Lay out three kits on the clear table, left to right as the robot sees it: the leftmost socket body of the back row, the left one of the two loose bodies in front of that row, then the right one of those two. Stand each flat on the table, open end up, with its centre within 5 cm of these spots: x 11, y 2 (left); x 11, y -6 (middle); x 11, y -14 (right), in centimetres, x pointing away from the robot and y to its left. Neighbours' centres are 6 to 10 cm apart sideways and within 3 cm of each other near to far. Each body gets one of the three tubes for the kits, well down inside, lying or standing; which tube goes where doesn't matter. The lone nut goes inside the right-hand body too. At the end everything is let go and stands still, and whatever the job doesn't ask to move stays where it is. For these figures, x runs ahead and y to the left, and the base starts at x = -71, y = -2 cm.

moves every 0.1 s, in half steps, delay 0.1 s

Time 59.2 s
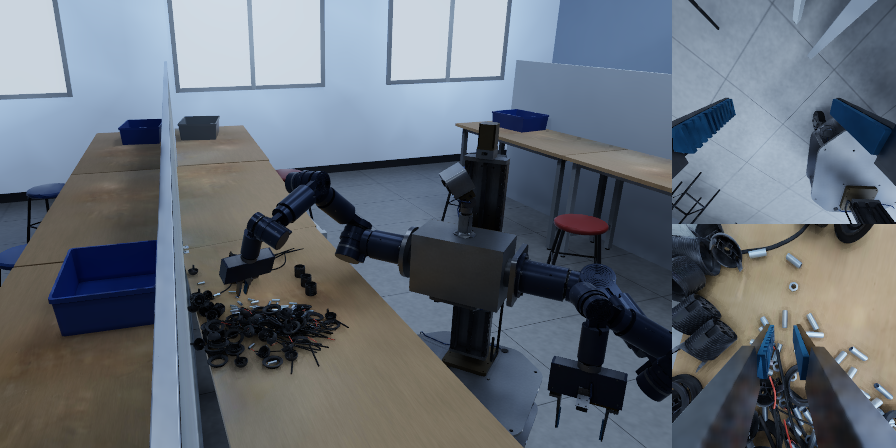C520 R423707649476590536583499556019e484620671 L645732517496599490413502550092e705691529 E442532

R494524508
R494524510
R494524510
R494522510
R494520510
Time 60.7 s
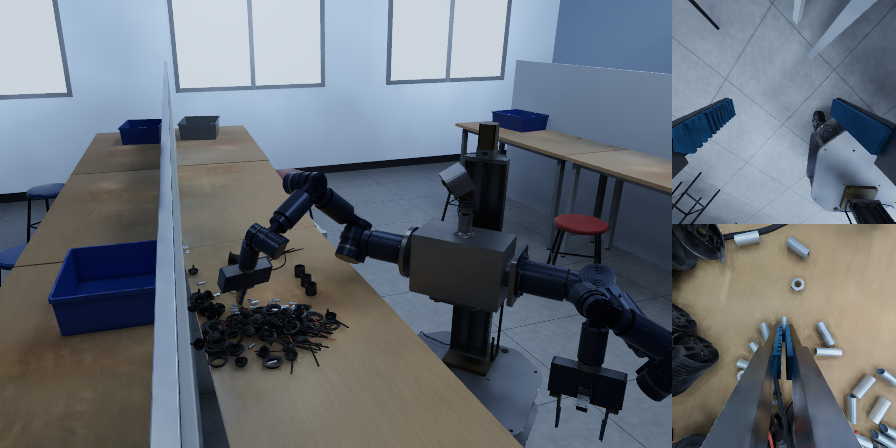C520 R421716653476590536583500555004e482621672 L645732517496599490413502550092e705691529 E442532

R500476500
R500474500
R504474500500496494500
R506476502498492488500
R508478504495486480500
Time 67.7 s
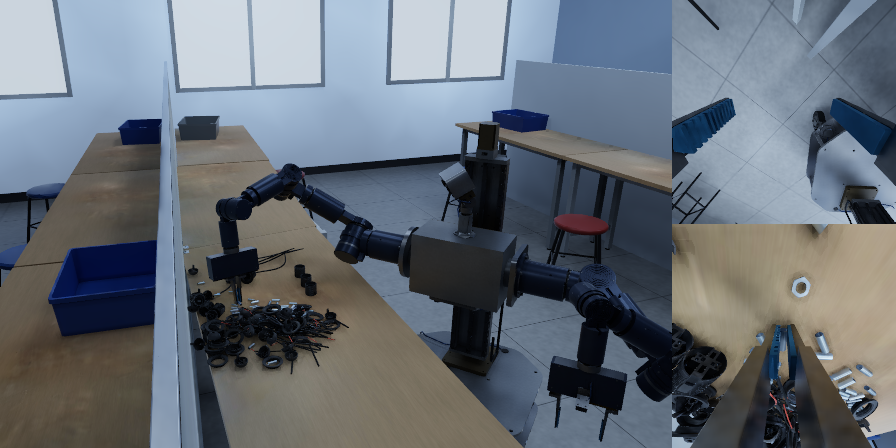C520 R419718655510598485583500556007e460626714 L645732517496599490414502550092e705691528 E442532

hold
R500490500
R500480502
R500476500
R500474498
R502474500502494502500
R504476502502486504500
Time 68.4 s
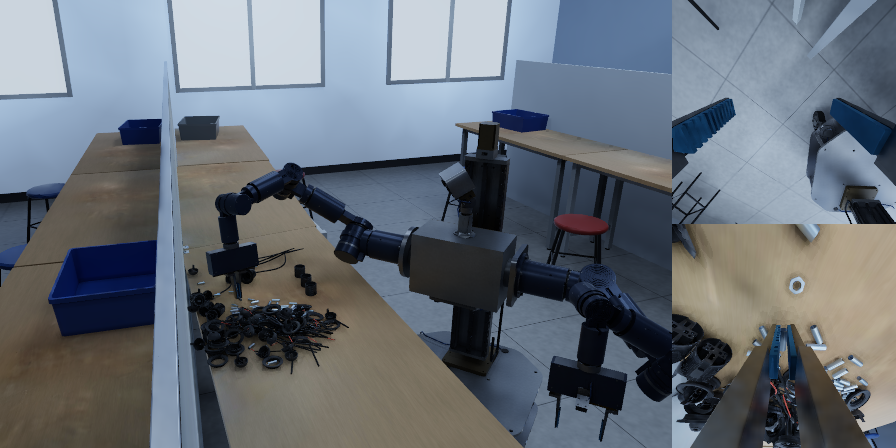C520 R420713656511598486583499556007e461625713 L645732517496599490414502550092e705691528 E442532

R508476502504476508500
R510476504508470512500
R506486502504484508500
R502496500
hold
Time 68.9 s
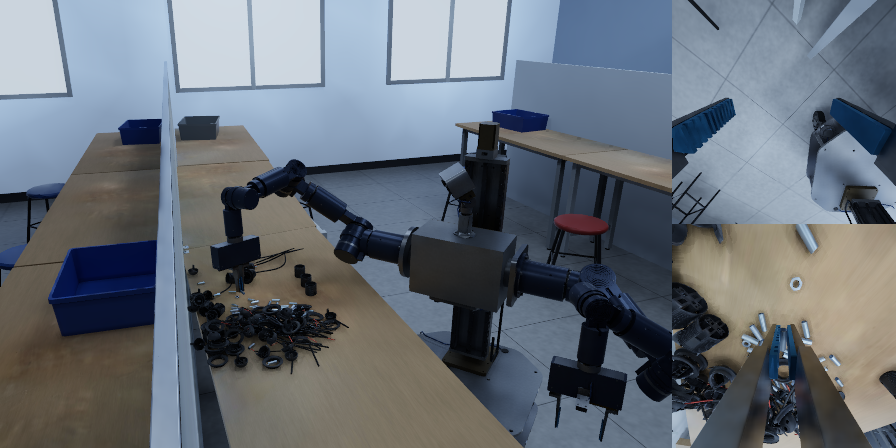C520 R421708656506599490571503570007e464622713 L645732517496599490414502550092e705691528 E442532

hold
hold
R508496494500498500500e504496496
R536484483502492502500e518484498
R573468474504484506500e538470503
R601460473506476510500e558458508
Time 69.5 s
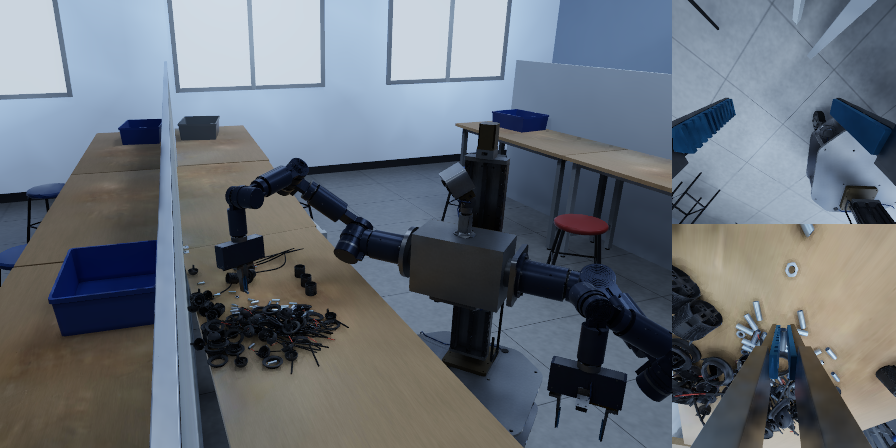C520 R427706654505599492568502573007e467620713 L645732517496599490414502550092e705691528 E442532

R621458481508472514500e574452512
R630464499511472520500e588450518
R627476523515474524500e597454523
R615488545517476526500e603462527
R596498559517480528500e603470529
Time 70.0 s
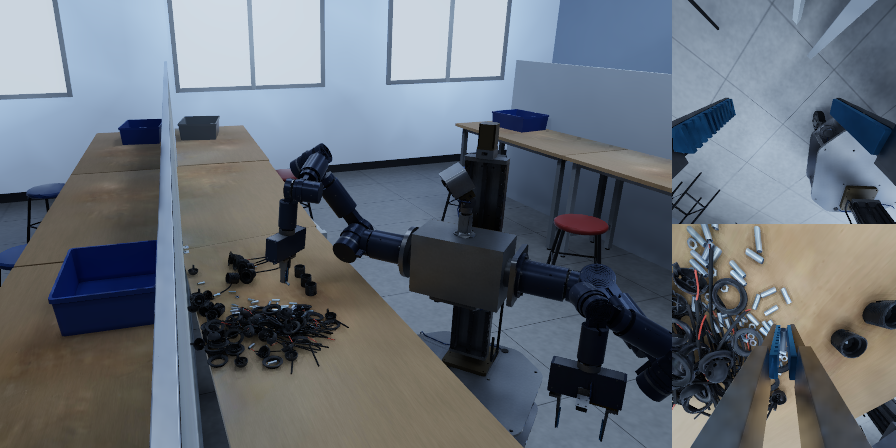C520 R461698655489599503548503588007e488608717 L645732517496599490414502550092e705691528 E442532

R574506566517486528500e595480529
R550510565517490524500e581488524
R533510555513494520500e563494520
R517506532506496512500e538498515
R504500512e514500506
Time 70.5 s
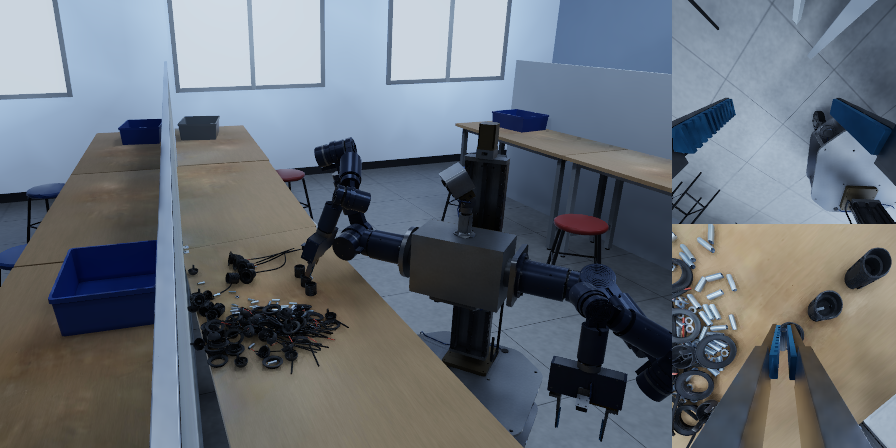C520 R476700671467593515539499592007e509604723 L645732517496599490413502550092e705691528 E442532

hold
hold
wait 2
R502512502
R502524504
R500526504
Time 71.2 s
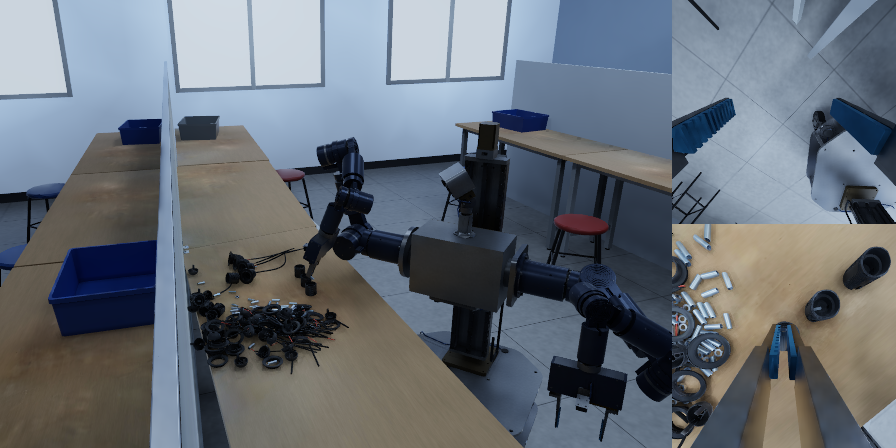C520 R477702672466593514538499593007e511604724 L645732517496599490413502550092e705691528 E442532

R500514502
R500514500
R500520500
R500514500
R500506500
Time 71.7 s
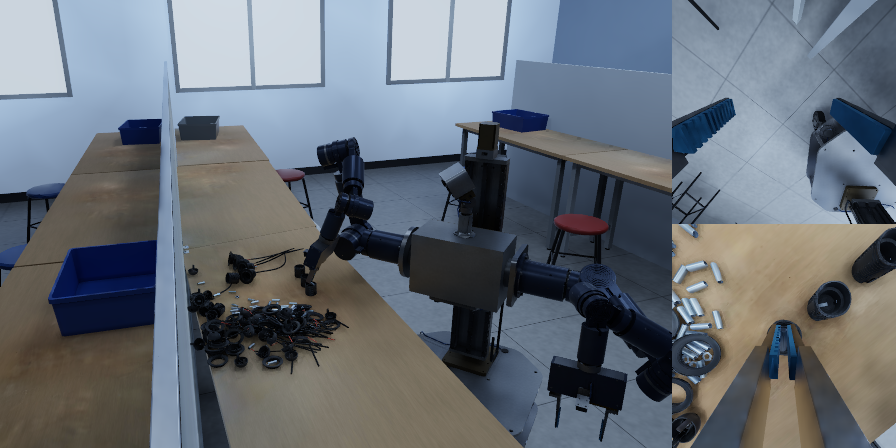C520 R477707672466593514537500593007e511604723 L645732517496599490413502550092e705691528 E442532

R500506500
R500504500502500502505
R500500500502500502505
hold
hold
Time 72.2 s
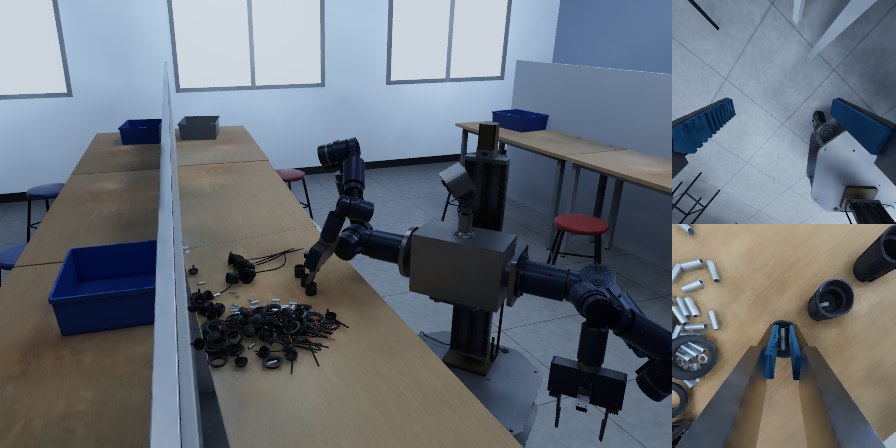C520 R477708673465593515538499593011e512604721 L645732517496599490413502550092e705691528 E442532

hold
hold
R500488500
R500474500
R500474500
R498476500496494500507
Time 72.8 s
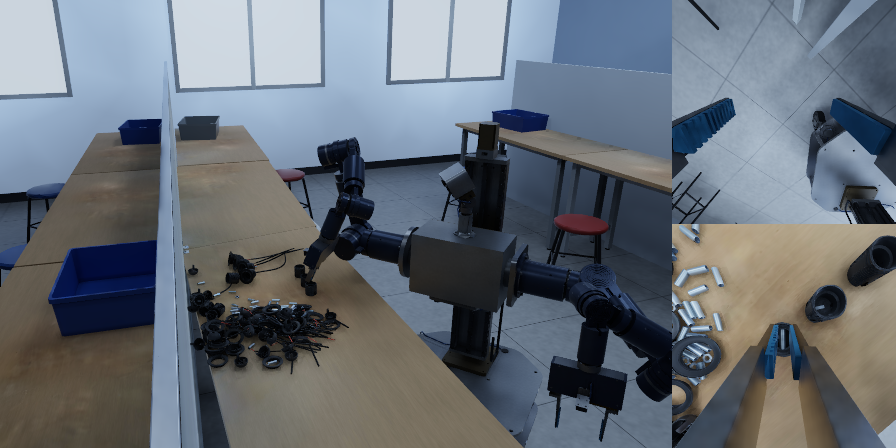C520 R477705673465592516538499592011e512604723 L645732517496599490413502550092e705691528 E442532

R494476500494486500507
R490476500494480502500
R490476498494478504500
R494486498496488502500
hold
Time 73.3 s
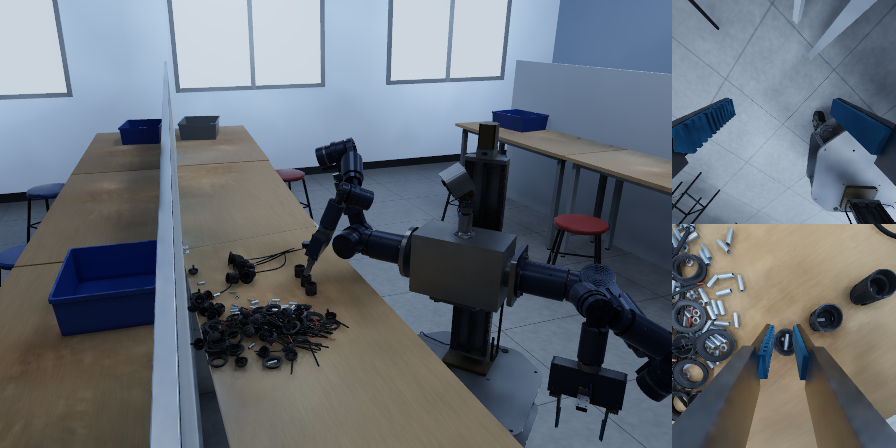C520 R475699672462593506524504597018e509607733 L645732517496599490413502550092e705691529 E442532

hold
hold
R478496491498496500500e486500500
R419490470496488500500e448506495
R349492462496484502500e408514489
R298508481500484504500e386526489
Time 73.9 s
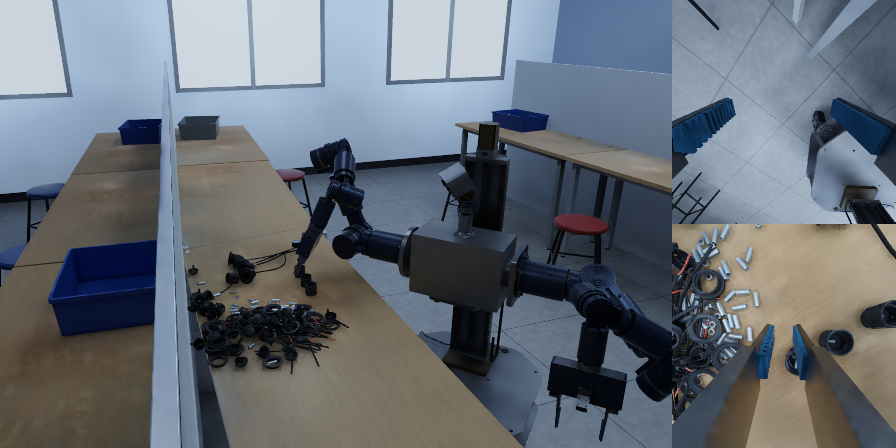C520 R462697668461592501517506598018e502608733 L645732517496599490414502550092e705691528 E442532

R286530514508484506500e386538493
R315546539512488508500e406540495
R383538537510494504500e442528498
R458516517e478512499
R494502504
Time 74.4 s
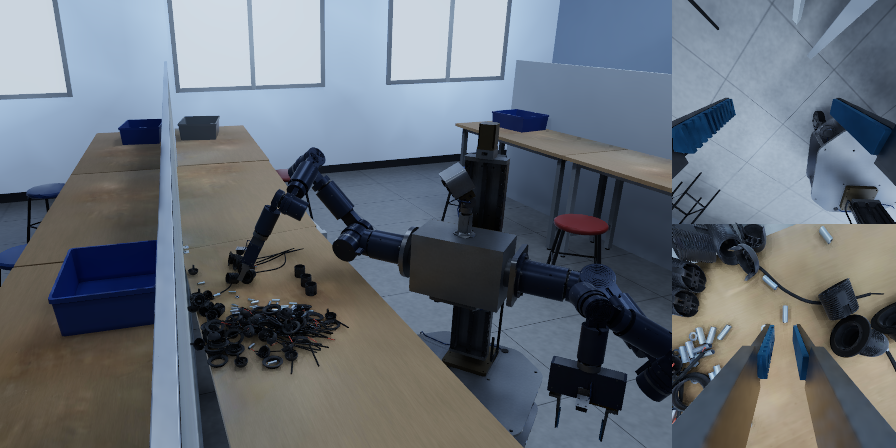C520 R418704672457590502505500600018e479616731 L645732517496599490414502550092e705691528 E442532

hold
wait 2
R496510500500498502500
R490522502
R490524502
R490524502500498500500
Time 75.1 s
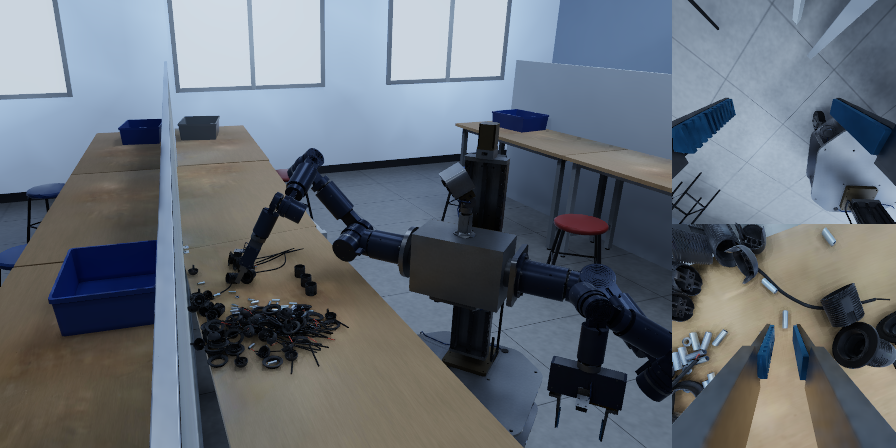C520 R416707672456590502504500600018e478617731 L645732517496599490414502550092e705691528 E442532

R492518502
R492518502
R488522502
R488524500
R488524500
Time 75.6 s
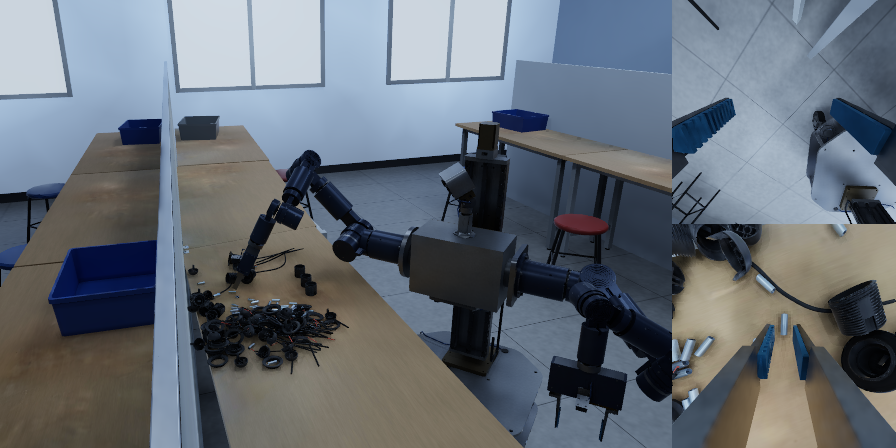C520 R413713673456590501503500600018e475618730 L645732517496599490414502550092e705691528 E442532

R490520502
R494512502
R496506500
R498504500500500500488
R500500500500500500488
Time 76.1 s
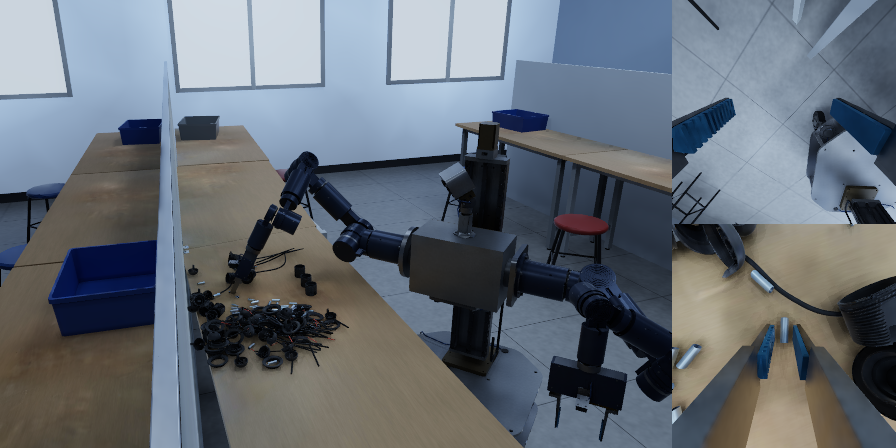C520 R411717673456590501503500600013e473619729 L645732517496599490414502550092e705691528 E442532

hold
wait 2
R500490500
R500480500
R500476500
R500474500
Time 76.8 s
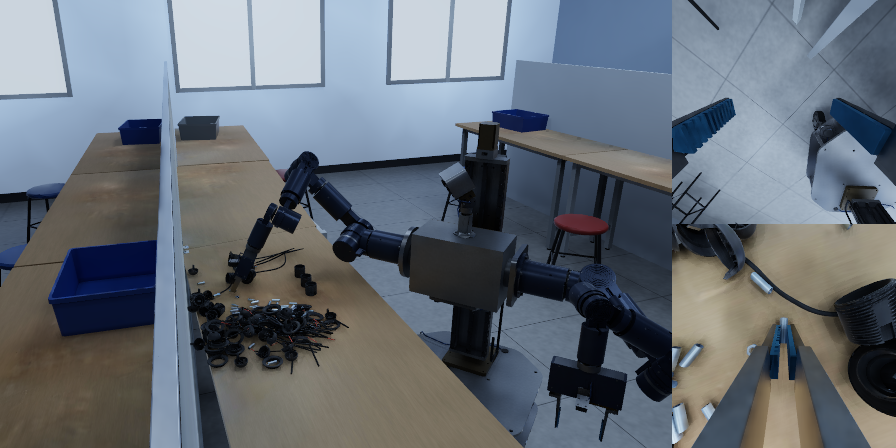C520 R412715673456590502503499600007e473619730 L645732517496599490414502550092e705691528 E442532

R504476500502496494500
R506476500504490488500
R510478502505486480500
R514478502507482474500
R518480502507480474500
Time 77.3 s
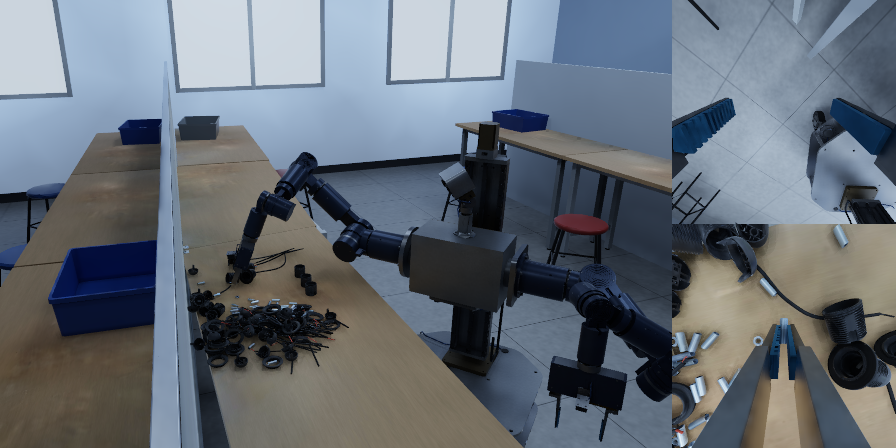C520 R413708673466594501493496600007e472620732 L645732517496599490414502550092e705691528 E442532

R518482502507480476500
R510490502502490488500
hold
hold
hold
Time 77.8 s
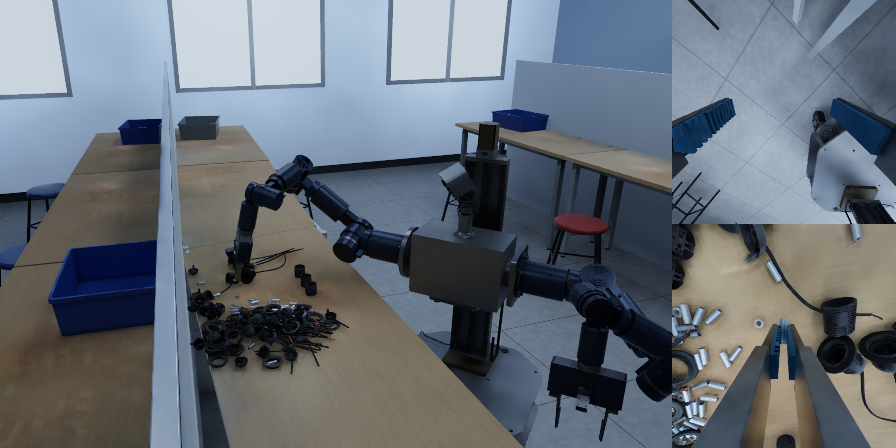C520 R416705674478598502481494598007e469622732 L645732517496599490414502550092e705691528 E442532

hold
R536498499500492492500e504500510
R628494501501476476500e517502538
R718484520503458464500e530508569
R747476555507444462500e536516583
R710478578511446470500e532520577
R626486564508464484500e521516549
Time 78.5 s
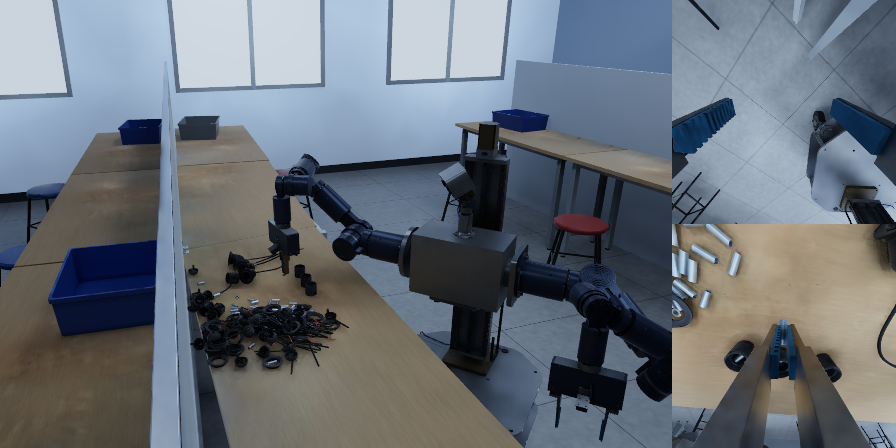C520 R462702682504600504448499585007e474624744 L645732517496599490413502550092e705691529 E442532

R543494527502486496500e507508520
R506500504
hold
hold
hold
